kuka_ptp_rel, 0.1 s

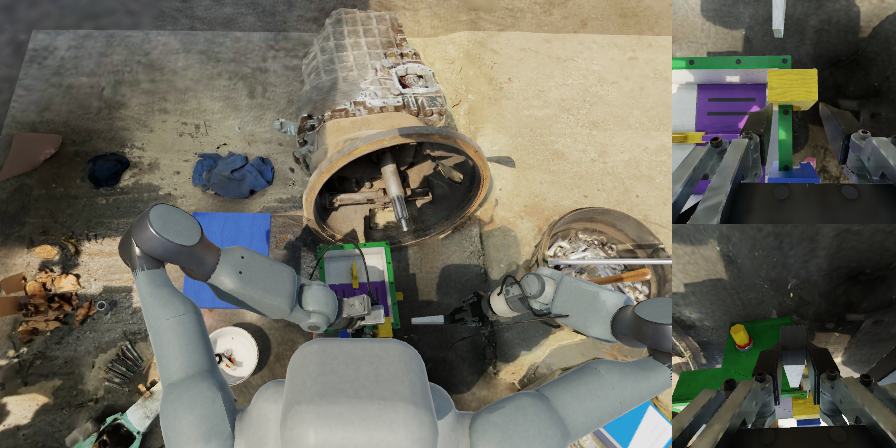R joints 21 26 -111 87 -143 -17 34, 311 -276 173, -7 57 -82, -100 -5 5, 19. L joints -26 -67 105 -115 -81 21 -14, 277 -66 235, 5 -47 -88, -99 -10 0, 40. Camera 7 17 1583, 38 1 -93, 2 -100 -1

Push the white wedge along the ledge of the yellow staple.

R: PTP_REL {A1 -0.89, A2 -0.13, A3 -0.07, A4 -0.01, A5 -0.70, A6 -1.04, A7 -1.28}
R: GRIP(0.0)
L: GRIP(40.8)
